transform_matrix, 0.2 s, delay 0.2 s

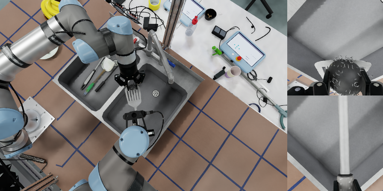R 430 -250 291, -2 -2 -100, 76 -65 0, 20. L 580 -80 300, -30 -33 -89, 75 -67 -1, 39. Camera 492 -229 976, 13 12 -98, 64 -77 -1
right matrix: 0.653 0.757 -0.016 0.430 0.757 -0.653 -0.019 -0.250 -0.025 0.000 -1.000 0.291; gripper: 0.020
left matrix: 0.592 0.746 -0.304 0.580 0.669 -0.665 -0.331 -0.080 -0.450 -0.007 -0.893 0.300; gripper: 0.039

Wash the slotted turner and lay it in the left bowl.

right matrix: 0.654 0.756 -0.016 0.430 0.756 -0.654 -0.019 -0.250 -0.025 0.000 -1.000 0.291; gripper: 0.000
left matrix: 0.592 0.747 -0.303 0.559 0.663 -0.665 -0.343 -0.103 -0.458 0.002 -0.889 0.293; gripper: 0.000
